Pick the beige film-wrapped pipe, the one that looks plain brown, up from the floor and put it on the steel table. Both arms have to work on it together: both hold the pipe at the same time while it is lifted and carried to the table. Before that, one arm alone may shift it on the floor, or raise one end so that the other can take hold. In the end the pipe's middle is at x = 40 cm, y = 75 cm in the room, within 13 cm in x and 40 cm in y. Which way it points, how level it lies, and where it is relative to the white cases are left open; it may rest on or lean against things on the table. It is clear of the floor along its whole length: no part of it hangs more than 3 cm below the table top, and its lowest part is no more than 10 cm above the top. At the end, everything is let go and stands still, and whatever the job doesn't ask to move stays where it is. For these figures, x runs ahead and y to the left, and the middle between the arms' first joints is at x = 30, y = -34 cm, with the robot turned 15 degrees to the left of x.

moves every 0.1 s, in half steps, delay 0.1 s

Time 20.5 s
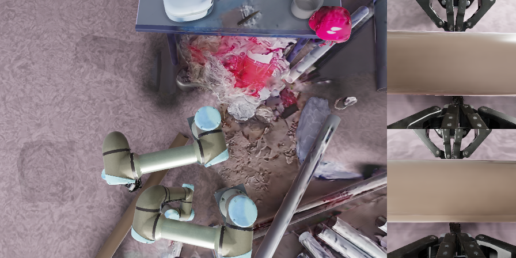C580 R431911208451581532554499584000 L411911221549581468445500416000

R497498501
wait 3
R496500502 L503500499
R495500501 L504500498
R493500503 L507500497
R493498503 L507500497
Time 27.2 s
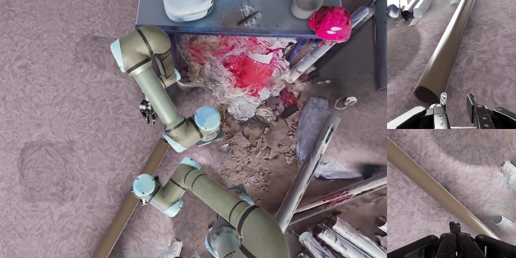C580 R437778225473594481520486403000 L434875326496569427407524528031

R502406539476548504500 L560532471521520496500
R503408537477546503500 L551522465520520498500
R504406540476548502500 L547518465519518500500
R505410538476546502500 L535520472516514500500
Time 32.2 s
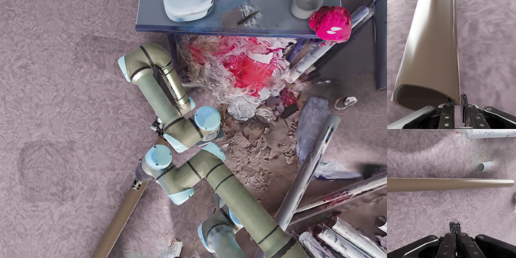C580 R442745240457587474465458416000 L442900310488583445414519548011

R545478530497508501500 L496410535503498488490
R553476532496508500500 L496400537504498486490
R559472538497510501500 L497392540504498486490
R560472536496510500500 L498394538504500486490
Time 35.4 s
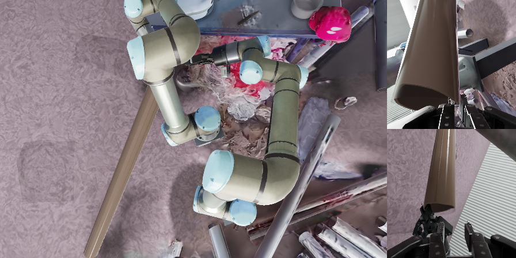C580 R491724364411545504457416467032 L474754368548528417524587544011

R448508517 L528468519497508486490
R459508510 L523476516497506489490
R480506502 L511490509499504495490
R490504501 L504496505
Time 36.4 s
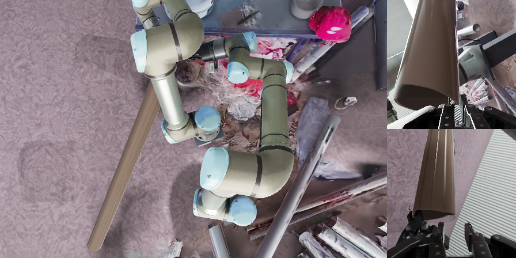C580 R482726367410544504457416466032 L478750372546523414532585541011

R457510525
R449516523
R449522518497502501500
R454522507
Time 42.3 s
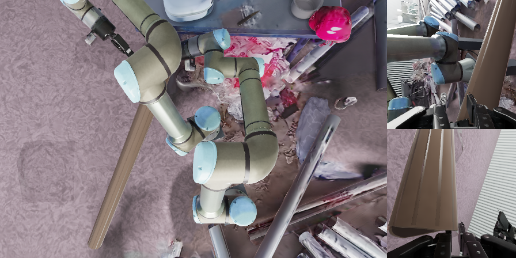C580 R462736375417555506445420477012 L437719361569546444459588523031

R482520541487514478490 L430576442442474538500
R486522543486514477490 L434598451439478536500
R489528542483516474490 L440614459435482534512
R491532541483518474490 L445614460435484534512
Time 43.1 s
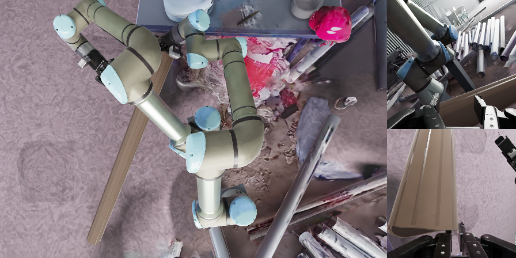C580 R459746389441580508420440506012 L416754344566530432428548451053

R515550530480520474490 L473584460444486534516
R519554527480520474490 L476582462445488533508
R524558526480520474490 L484582465447492534517
R526560527480518474490 L488582465447492534509
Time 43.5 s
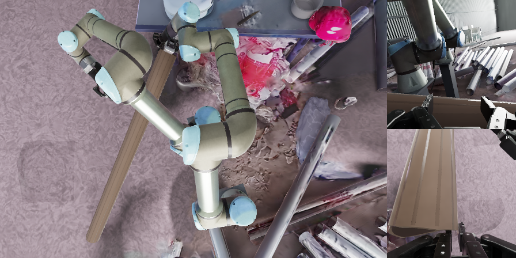C580 R462754394454589505414454521012 L411767338567522429426516435070

R529564525480520474490 L495588466446496535517
R533566522480520474490 L496592467444498534508
R538568518479520476490 L502602473442504535508
R537568515478518478490 L507608476437506535500
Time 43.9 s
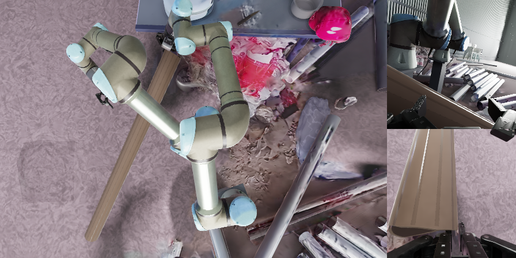C580 R469767398471596497411474538012 L410785332564510424429471436087

R534560513481514481490 L515618483434510533500
R531554511484512484490 L520624486431510529500
R522540506491510488490 L531628488432514524500
R517532506493508491490 L538630483431516522500
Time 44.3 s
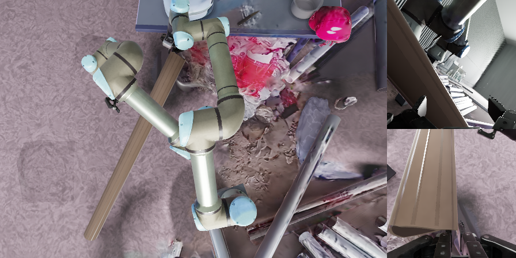C580 R474776400481598489413488547011 L413807329559488420435434462087

R508516502496504495490 L547610477439518517500
R503512502 L551588470446518512500
R501506498 L550544467466512505500
R500504500 L546518467480508502500
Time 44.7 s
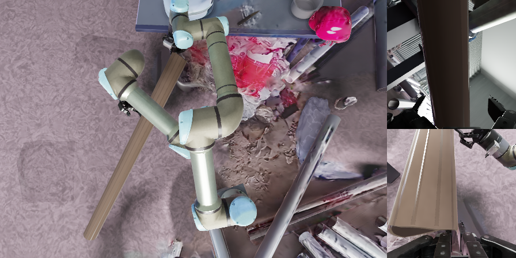C580 R475777401483598488413491549011 L422824324553466422439421494087

R500504500 L527500479493502500500
L510498492
hold
hold
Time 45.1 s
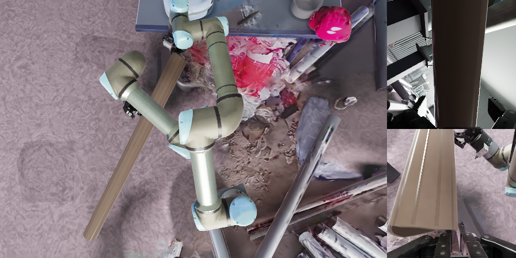C580 R475778401483598488413491549011 L425824321552464423439421497087

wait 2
L506496494
L512492488
L521486480
L527480474
L530480474
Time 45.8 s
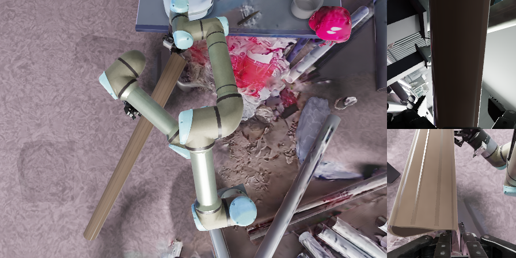C580 R475778401483598488413491549011 L428821318552463423439421497087

L527480474
L521486480
L516488484
L513490487
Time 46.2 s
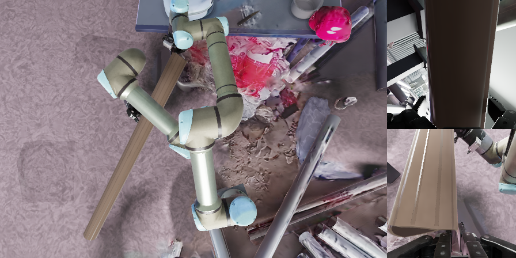C580 R475778401483598488413491549011 L432819315552463423439421497087

L510488487
L509490489
L506490490
L503492495
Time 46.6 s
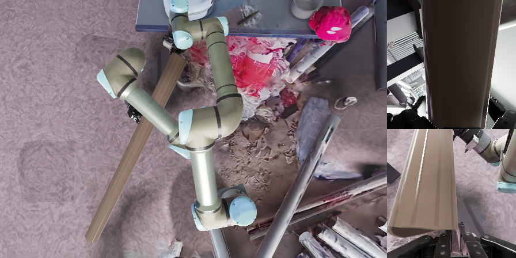C580 R475778401483598487413491549011 L434817313552464423440420497087

L501496498
L500498500500500500493
L500498500500500500493
L500498500500500500493
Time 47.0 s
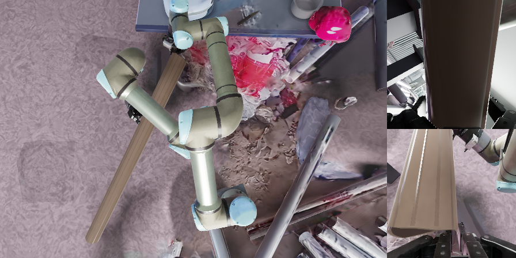C580 R475778401483598487413491549011 L434817312552464423440420496087

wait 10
R505494496499502502490 L498488496498504499490
R509488493497504501490 L497476493498506499490
R517474487495506501490 L494454487497512501490
R520466482492506502490 L492442486497514501490
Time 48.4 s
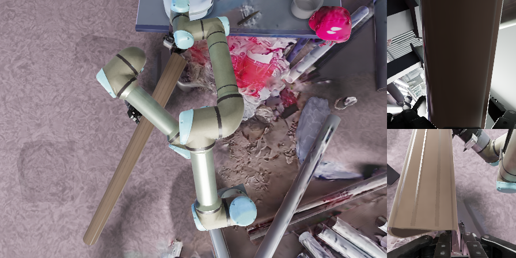C580 R476776400482597486414492551012 L434813311549463421439420499087

R527452474488508504490 L489420479496518502490
R527442470488508504490 L488408477496520502490
R533426464487512506490 L488386474496524502490
R538416460487512506490 L485374475496528502490
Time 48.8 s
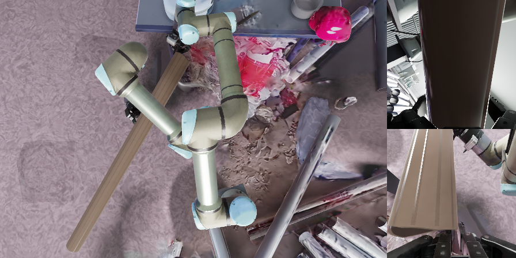C580 R481766394479596480417493556012 L432796307540462416441420509087

R543408460487516506490 L484364481498530503490
R544404461489516507490 L482364487497530505490
R546402470491520507490 L482366503499530506490
R547404472493522508490 L480372514499532506490
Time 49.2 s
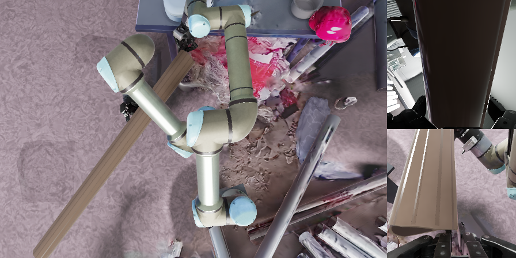C580 R489750387472593475424494565012 L428771304524461411446419521087

R549408480495524509490 L480382530501532505490
R551414482497524510490 L478390536501532505490
R551422484498524508490 L480400544501532505490
R554426484498524508490 L483406548501532505490
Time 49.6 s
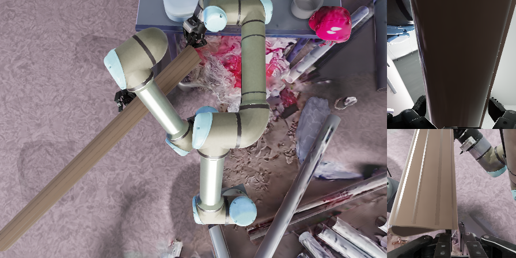C580 R498734384464591478435493576012 L425750310506462408454417531087

R558434486499526506490 L490416555501532505490
R559438484499526506490 L493420559501530505490
R564444483499528506490 L500428563501530505490
R565448481500526507490 L503434565501530505490
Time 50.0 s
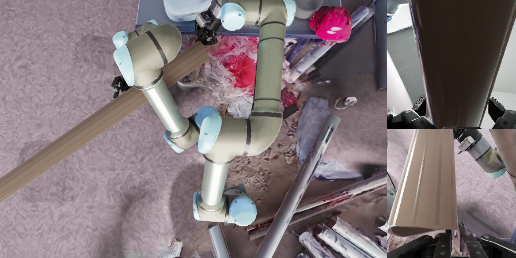C580 R509722382457589483449491585011 L423734321489462408464415539087

R569456478501528505490 L511442567502532504490
R569460478501528505490 L516446566502532504490
R573464479501528505490 L526452569502530504490
R574468477501528505490 L529456571501530505490
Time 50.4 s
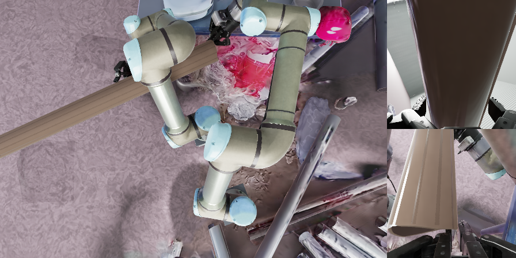C580 R521715378451587492465489593011 L426724333472463411474414544087

R577474476501528503490 L537464574501530503490
R578478475501528503490 L541468571501530503490
R578482475501528503490 L550474572501530503490
R579486473501528505490 L553476571502528504490
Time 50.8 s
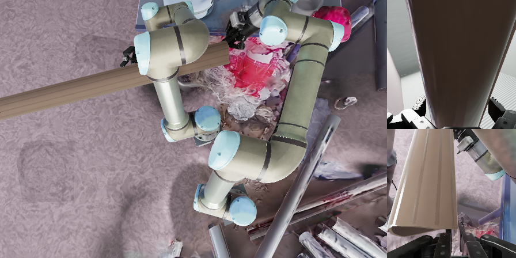C580 R534711374449586500480488597011 L432718345458463417483413547087

R578490472502528504490 L557482572502528504490
R577492469502526504490 L560484571502528504490
R575496468501526503490 L563488570501528503490
R575498468501526503490 L566490568501528503490
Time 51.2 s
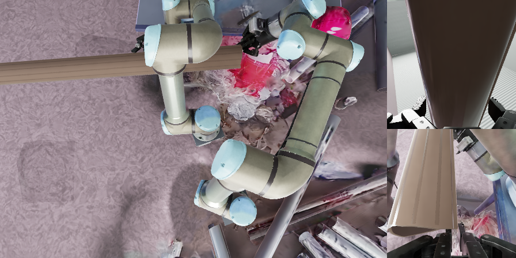C580 R548710369448585510498487599011 L443715358444463426494413548087

R572500466501528503490 L568494566501528503490
R571502463501528503490 L571494564501528503490
R568502461501528503490 L573496560501528503490
R564504459502526501490 L574496559501526503490
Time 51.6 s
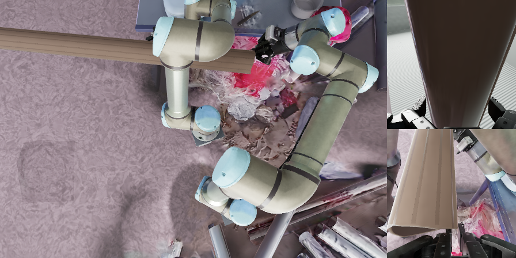C580 R562710362449583520518487598011 L457713372431462438505413548087

R561504457502526501490 L575498557501526503490
R559506456502526501490 L578498556501526503490
R557508452501528503490 L580502553501528503490
R553510450501528503490 L582502549501528503490
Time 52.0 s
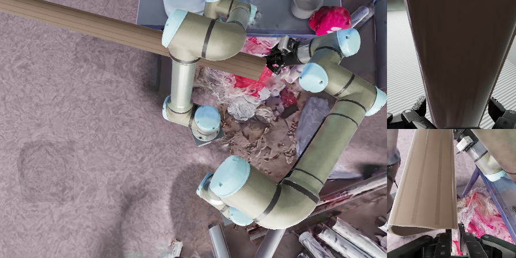C580 R573712354452583529534487593011 L471712382422461451514413546087

R550510448501528503490 L584502543501528503490
R549508445501526503490 L586502540501526503490
R547510442501526503490 L587502534501526503490
R543510440501526503490 L588504532501526503490
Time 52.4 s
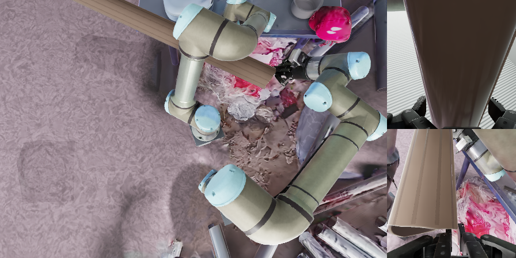C580 R582713344456582537550487586011 L487713389415460465524413543087

R539510435501528503490 L591504524501528503490
R537510431501528503490 L593502521502526504490
R535510426501528503490 L596502511502526504490
R534510425501528503490 L596502507502526504490
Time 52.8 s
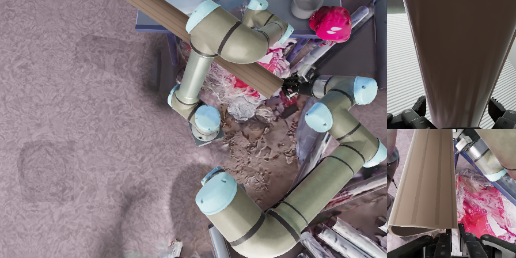C580 R590715332462581545564488576011 L503713393411459480532413537087

R531510421501528503490 L598502500501528503490
R529512421501526503490 L598502496502526504490
R527512420502526504490 L598504491502526504490
R522512420502526504490 L599504487502526504490
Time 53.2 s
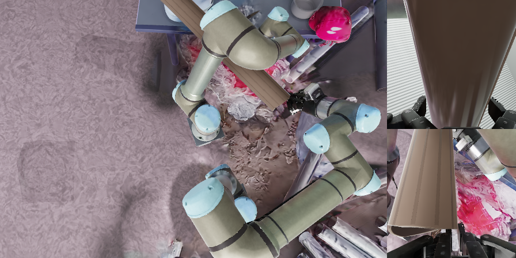C580 R595717319468580551575489565011 L519713393410457494539413531087

R520512421502528504490 L600504485502526504490
R519512422501526503490 L599506483502526504490
R517514426501526503490 L599506483502524504490
R513516428502526501490 L597508482502524504490
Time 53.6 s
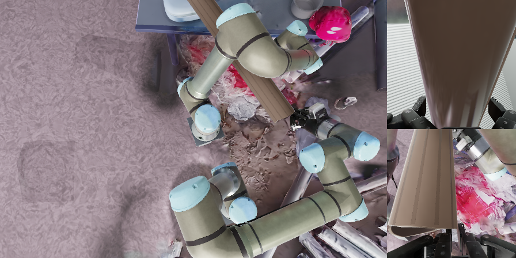C580 R599720303477579557587490549011 L539713390411455510546414522087

R508520432502526501490 L597512482502524504490
R506522436503526502490 L596514481502524504490
R501528447501526503490 L593520488503524502490
R496532456502526501490 L590526494503524502490
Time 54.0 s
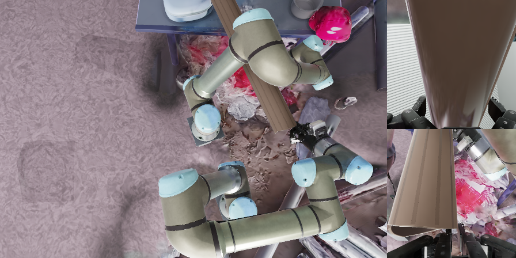C580 R601724291486578561594490533011 L556716387415453523550414513087

R483544482500524500490 L573544514502524501490
R471552501500524500490 L558556528500522500490
R460554525500518500490 L526564542500516500490
R454550530498514499490 L506562544500510500490
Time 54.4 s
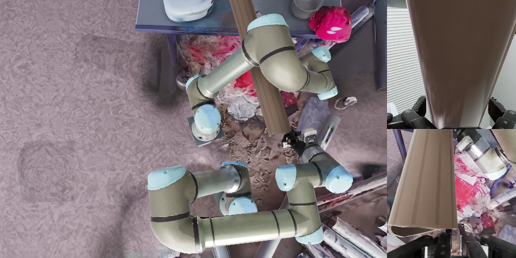C580 R597732290496578562598491518011 L567724391419453535552415505087

R448546536497508501490 L484560542498506499490
R445542537496508500490 L478560540498506499490
R440540534497506501490 L468558537496504500490
R437538532496506500490 L465556535497504501490
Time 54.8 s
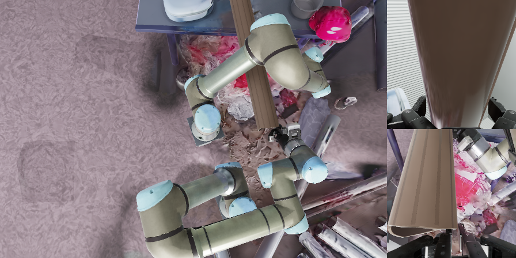C580 R588740296500580560599490513011 L563735400420454539551414505087

R434534528496506502490 L461556530496504500490
R431536526493506503490 L460554527497506501490
R437530520496506502490 L462550521497504501490
R440528515495504501490 L464544518496504502490
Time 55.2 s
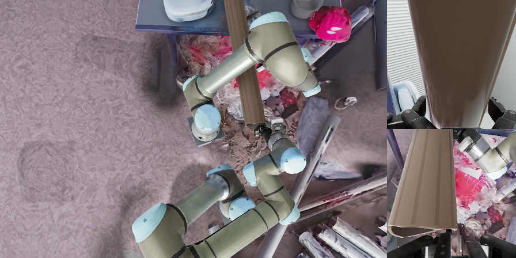C580 R576746301501582557599492510011 L556744405422455543552415505087

R452520511496504502490 L470536510
R457518509496504502490 L474530508497504501490
R468514506 L481522505
R474510505 L485516502
